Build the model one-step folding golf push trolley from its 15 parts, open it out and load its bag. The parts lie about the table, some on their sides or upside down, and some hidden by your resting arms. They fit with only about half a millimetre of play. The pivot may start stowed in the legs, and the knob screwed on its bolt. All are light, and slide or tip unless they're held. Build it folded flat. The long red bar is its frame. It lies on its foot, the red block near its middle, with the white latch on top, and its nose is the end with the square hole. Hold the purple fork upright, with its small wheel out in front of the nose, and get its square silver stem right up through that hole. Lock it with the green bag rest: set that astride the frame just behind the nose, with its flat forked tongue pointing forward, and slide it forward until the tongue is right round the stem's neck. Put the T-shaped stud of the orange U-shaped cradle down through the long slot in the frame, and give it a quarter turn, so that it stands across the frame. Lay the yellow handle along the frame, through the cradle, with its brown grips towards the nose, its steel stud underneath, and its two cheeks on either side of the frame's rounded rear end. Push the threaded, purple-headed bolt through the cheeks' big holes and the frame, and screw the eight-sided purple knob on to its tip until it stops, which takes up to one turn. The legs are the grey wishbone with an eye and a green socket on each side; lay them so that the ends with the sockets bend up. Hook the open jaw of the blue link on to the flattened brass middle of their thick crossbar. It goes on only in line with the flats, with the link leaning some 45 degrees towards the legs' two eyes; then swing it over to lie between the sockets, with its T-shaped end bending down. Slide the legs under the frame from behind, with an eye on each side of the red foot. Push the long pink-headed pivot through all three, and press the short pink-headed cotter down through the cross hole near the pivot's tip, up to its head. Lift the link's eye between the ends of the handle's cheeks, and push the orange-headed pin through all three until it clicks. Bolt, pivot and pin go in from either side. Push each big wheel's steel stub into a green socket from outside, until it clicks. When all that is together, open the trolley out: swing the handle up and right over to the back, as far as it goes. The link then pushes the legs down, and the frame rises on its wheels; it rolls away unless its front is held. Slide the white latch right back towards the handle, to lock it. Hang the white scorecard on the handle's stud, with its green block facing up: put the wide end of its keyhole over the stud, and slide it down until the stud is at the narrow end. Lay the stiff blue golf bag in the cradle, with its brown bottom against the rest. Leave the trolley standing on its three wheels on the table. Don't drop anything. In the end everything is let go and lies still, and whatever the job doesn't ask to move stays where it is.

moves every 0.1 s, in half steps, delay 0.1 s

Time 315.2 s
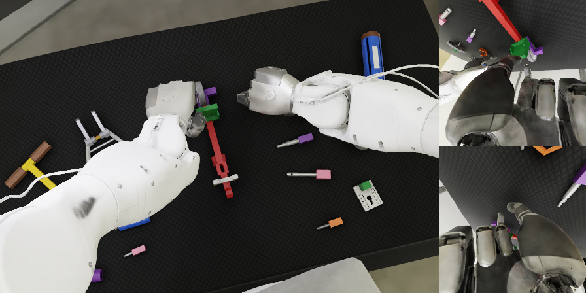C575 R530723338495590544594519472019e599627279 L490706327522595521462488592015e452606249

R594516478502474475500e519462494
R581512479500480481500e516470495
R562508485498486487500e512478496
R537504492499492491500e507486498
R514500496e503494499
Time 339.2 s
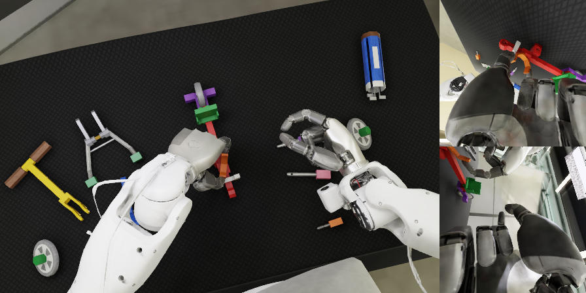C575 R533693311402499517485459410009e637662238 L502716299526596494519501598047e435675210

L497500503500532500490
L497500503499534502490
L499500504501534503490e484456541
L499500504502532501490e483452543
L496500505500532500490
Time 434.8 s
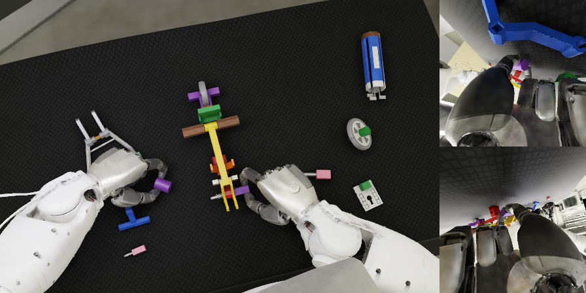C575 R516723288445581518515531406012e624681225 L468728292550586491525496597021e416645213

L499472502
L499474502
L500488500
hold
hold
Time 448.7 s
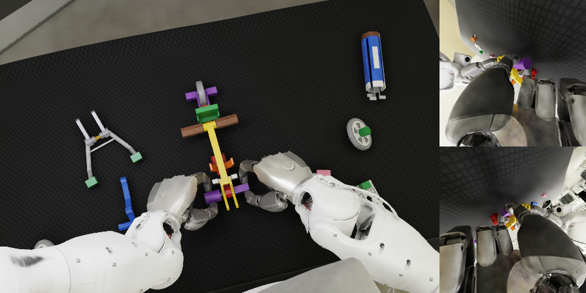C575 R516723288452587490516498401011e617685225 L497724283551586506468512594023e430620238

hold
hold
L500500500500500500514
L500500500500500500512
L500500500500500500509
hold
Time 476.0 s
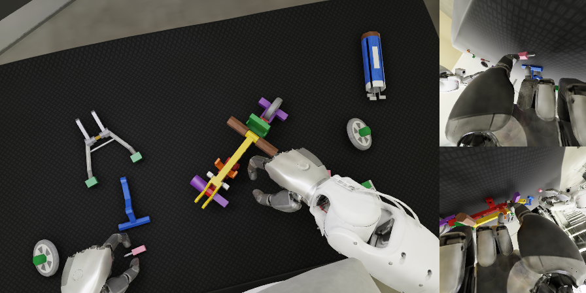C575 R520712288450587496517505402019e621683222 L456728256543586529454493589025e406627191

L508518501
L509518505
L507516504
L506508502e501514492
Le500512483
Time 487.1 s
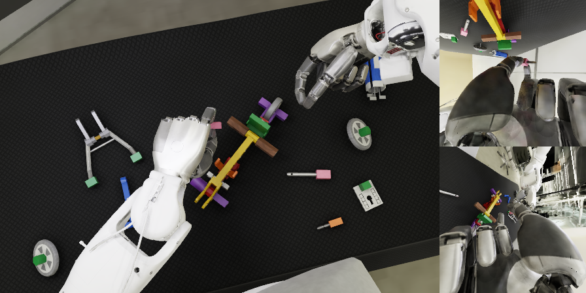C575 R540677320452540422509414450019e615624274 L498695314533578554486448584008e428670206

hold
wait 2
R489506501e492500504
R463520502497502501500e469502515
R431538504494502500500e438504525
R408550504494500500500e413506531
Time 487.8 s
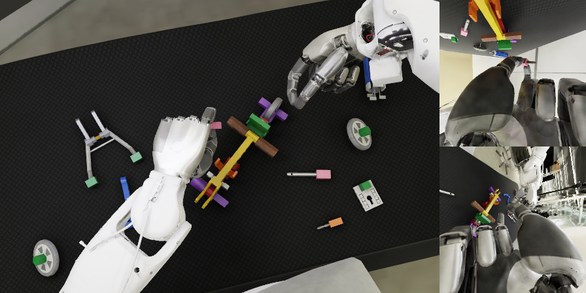C575 R533681321451538421509413452019e607624276 L498695314533578554486448584008e428670206

R394556501e399508529
R392552501503498499500e395510521
R401542500505498498500e405508512
R418530497506498500500e422506505
R450518498e453504501
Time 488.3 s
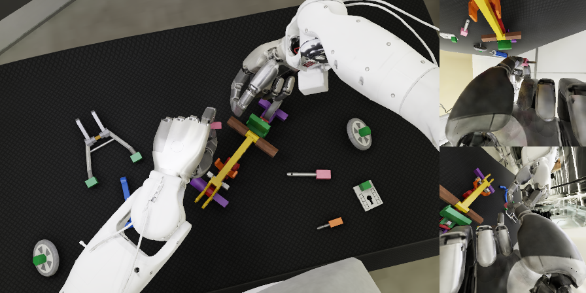C575 R507693321452539422510413451019e586626281 L498695314533578554486448584008e428670206

R482508498e483502500
hold
hold
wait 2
R497502497
R494504492
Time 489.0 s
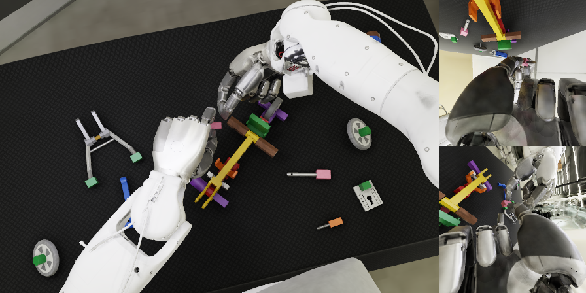C575 R504694321452540422510414450019e581626281 L498695314533578554486448584008e428670206

R495504490
R496504492501502498500
R498504493
R498502493e496484501
R498502495e492484499
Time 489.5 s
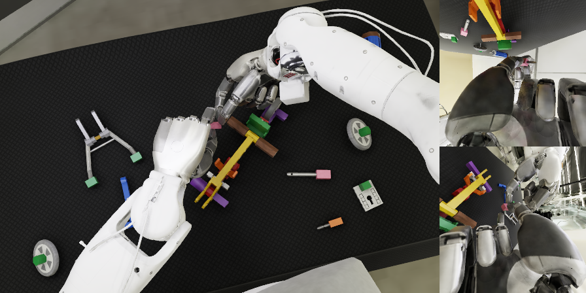C575 R503695318451540422509414450019e582625281 L498695314533578554486448584008e428670206

R496502494
R498502495
R497502497
R497502497
R498502495
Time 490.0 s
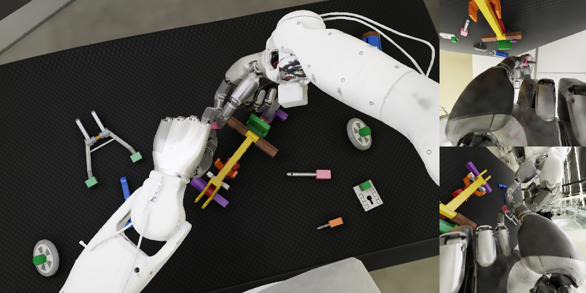C575 R502696317452540422509414450019e581624281 L498695314533578554486448584008e428670206

R498502495
R498502495
R498504495
R497504497e492490499
R498504495e490488499
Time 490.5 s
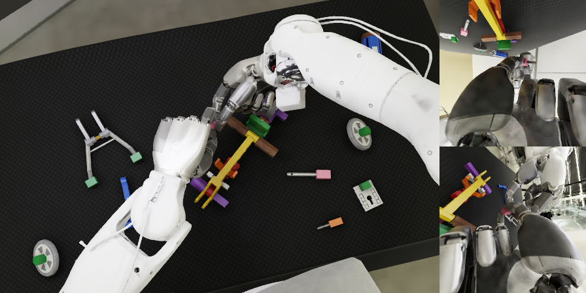C575 R501697316451540422508414450019e581623281 L498695314533578554486448584008e428670206

R496500494
hold
hold
R500500500500500500480
R500500500500500500480
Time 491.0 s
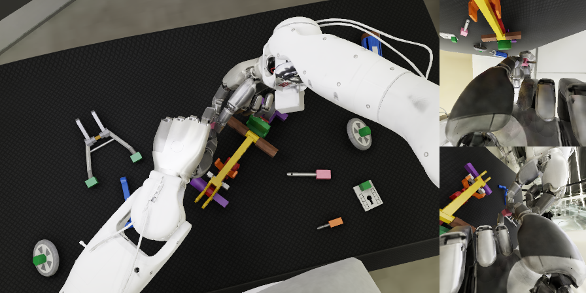C575 R501697315452540422509414450010e580622281 L498695314533578554486448584008e428670206

R502500501500500500493
R502500501500500500493
R500502500500500500493
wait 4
L500500500500500500514
L500500500500500500512
L500500500500500500508
hold
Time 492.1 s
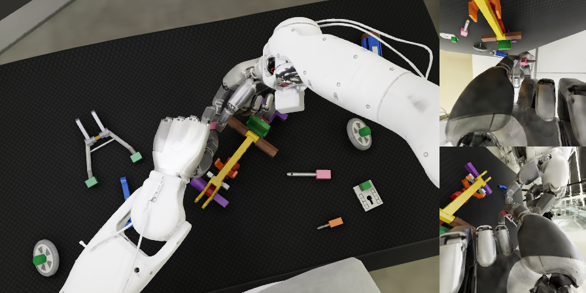C575 R501697315452540422509414450010e580622281 L498695314533578554486448584016e428670206

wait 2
L496490494
L492480487
L491486489
L491488489
L490482486
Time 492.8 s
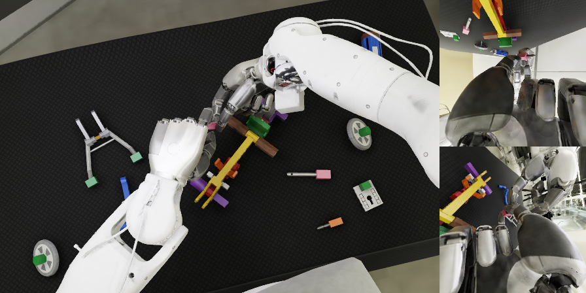C575 R501697315452540422509414450010e580622281 L497691312533578554486447584016e426669204

L491486489
L496496494
hold
hold
hold
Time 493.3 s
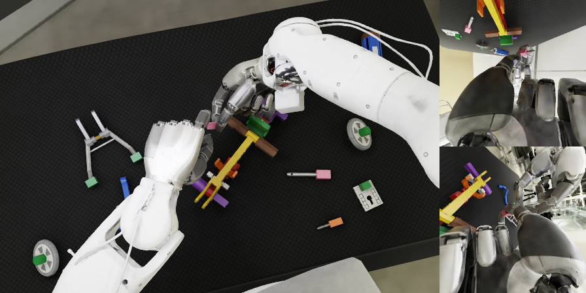C575 R501697315451540422509414450010e580621281 L496689310533578554486448584016e424668203

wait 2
R504500501503500499493e504496499
R515500505510498497493e513486500
R533502509519496494493e522474499
R545502511526492492493e533462497
R553498512532488492493e538456494
R560494510538484494493e548448489
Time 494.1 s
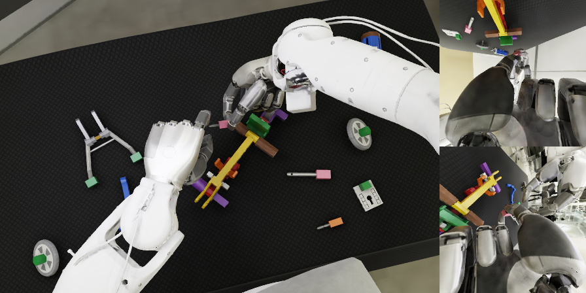C575 R510697317459557429508424435009e587614280 L496689310533578554486448584016e424668203

R563486503542480495493e554444485
R558480492542476500493e558444478
R550472483542470506493e558446473
R542470470539468509493e557450469
R533468459535466510493e555458468
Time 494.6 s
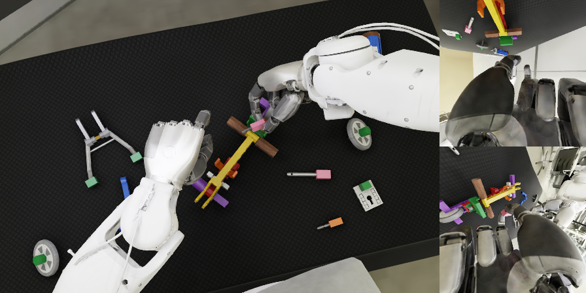C575 R524692312474581448529455415009e601601274 L496689310533578554486448584016e424668203

R523466451531466513493e552464467
R514468448526468515493e545470469
R509472450521470513493e536478474
R505478461516478510493e526486479
R501488477509488505493e515492488
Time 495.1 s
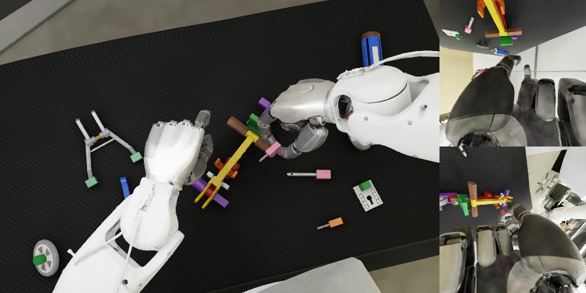C575 R528684299477589460557479420009e611593267 L496689310533578554486448584016e424668203

R501496492e506498496
hold
hold
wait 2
R500510500501498503493e499506504
R499542497505494504493e493522514
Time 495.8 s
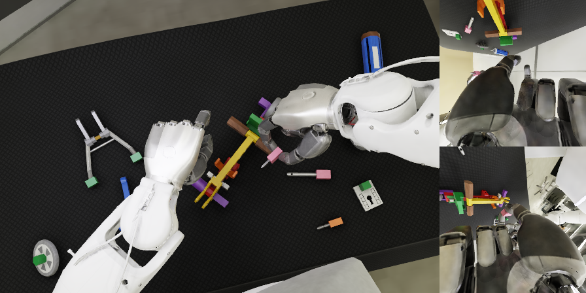C575 R528685298477589461559481422009e612595268 L496689310533578554486448584016e424668203

R501580490508486507493e486542529
R503606472509478511493e479560535
R505620449507472515493e477574536
R506624426507468517493e476584534
R510614408504466518493e478584526
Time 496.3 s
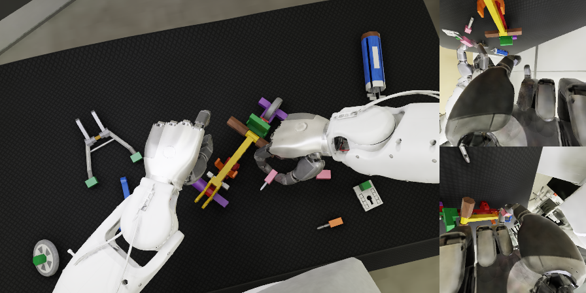C575 R529712288474589464576496436009e608609274 L496689310533578554486448584016e424668203

R512594403500468519493e483578518
R512570415499474516493e488564511
R508540446499484510493e492538506
R503514478499494504493e496514501
R501502496
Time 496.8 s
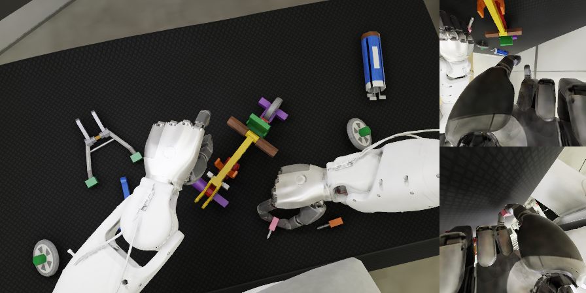C575 R531728271471586458587506452009e604623278 L496689310533578554486448584016e424668203

hold
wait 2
R500512500
R500520500
R501514498
R501508498
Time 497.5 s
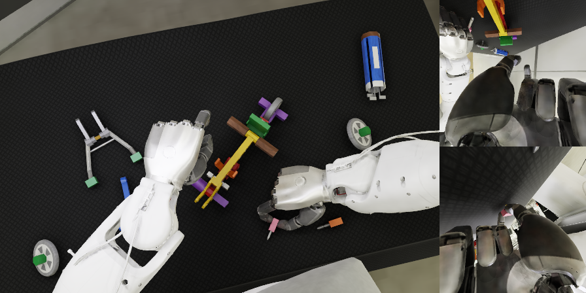C575 R531730271471586458587506452009e604625278 L496689310533578554486448584016e424668203

R498506499
R498506499e510512497
R500506500e512512496
R502504501
hold
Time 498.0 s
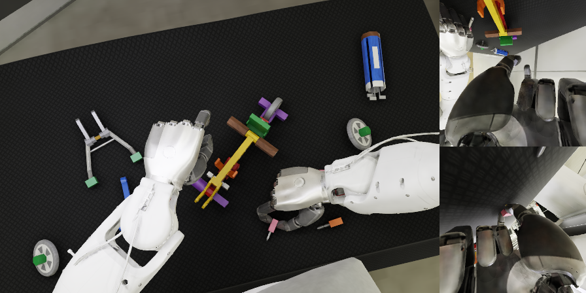C575 R531732271471586458587506452009e605627278 L496689310533578554486448584016e424668203

R500500500498500499514
R500500500498500499511
R500500500500502500507
hold
hold
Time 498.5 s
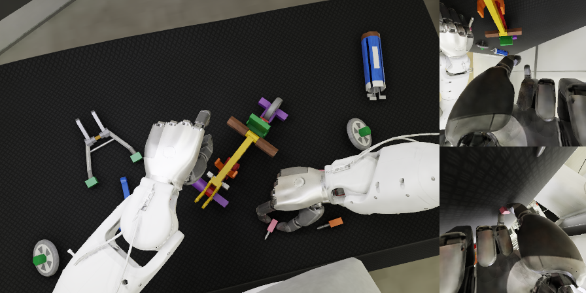C575 R531732271471586458587506451016e605627278 L496689310533578554486448584016e424668203

hold
R504490506
R507480511
R507476511
R509476511
R508476513
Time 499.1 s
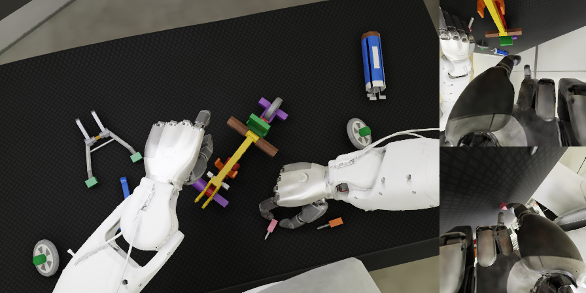C575 R533727273471586458587506452016e607624277 L496689310533578554486448584016e424668203

R506478513
R504488506
R502496501
hold
hold
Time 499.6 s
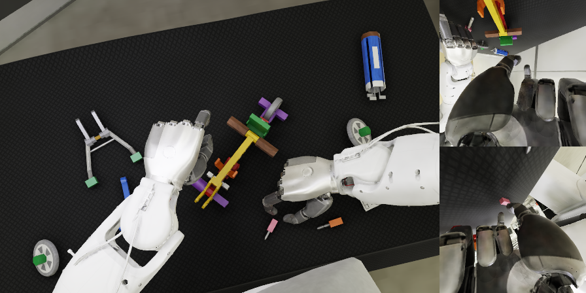C575 R534724274471586458587506451016e609623276 L496689310533578554486448584016e424668203

R489500490497500501500e500506500
R461498459492500506500e504526499
R433494424485500512500e510550495
R416482407483502518500e516566491
R412470406483504518500e519572483
R418460419485506518500e520572477
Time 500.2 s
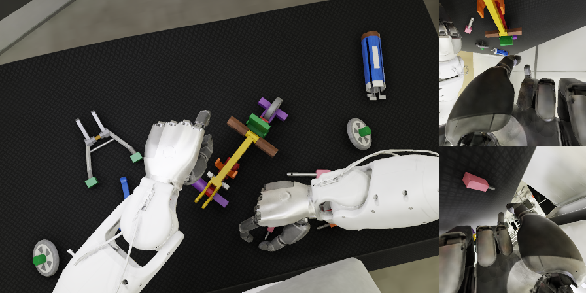C575 R516720255461576449586510450016e612634274 L496689310533578554486448584016e424668203

R432456439488508515500e521564476
R452462460492508512500e519548477
R475476481496506507500e512528485
R492492493e504510495
hold
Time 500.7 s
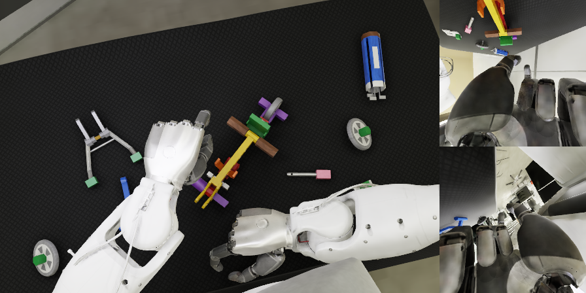C575 R505712246451569446582514444016e615646270 L496689310533578554486448584016e424668203

hold
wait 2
R498498499e500502500
R492496497499502502500e501508496
R484492497499504504500e503518492
R479486499498504506500e504526489
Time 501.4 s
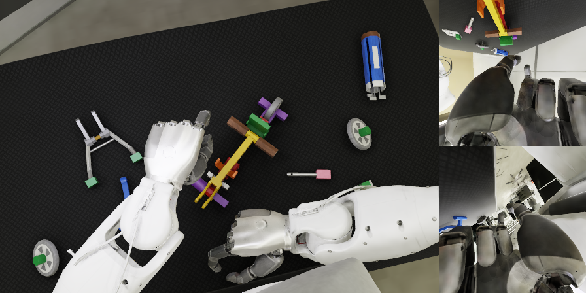C575 R503711245449568447581515443016e616648268 L496689310533578554486448584016e424668203

R475484500496506505500e506532483
R472482503496510507500e507538479
R472480507497514508500e509542474
R473480516496516505500e511544468
R477480524496518505500e511546462
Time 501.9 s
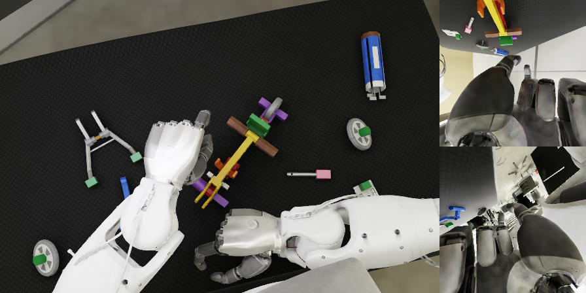C575 R495706248440563451573518435016e618658262 L496689310533578554486448584016e424668203

R484482535496522505500e515546457
R491488544495526502500e517544451
R503494552496528501500e518542447
R515502560497530497500e520538441
R530512567498532493500e522534438
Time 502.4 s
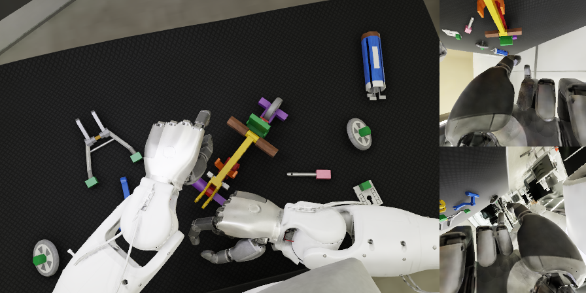C575 R494703261428561466554518418016e622669249 L496689310533578554486448584016e424668203

R544520570497534490500e523530434
R558526571496536488500e523524432
R573534572496536486500e525516433
R585540567498536482500e525510434
R595542562496534480500e524504436
